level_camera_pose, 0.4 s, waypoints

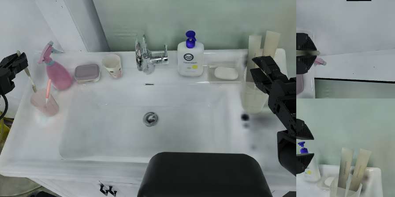R 219 624 469, -19 35 92, -4 93 -36, 29. L -491 611 566, 3 42 91, 99 10 -8, 10. Camera 879, -11 84 53, 99 13 0
R555656367481535592496593464029 L377653391503542591599510492010

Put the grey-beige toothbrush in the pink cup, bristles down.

R555656367481535592496593464030 L376668391503542591599510492000
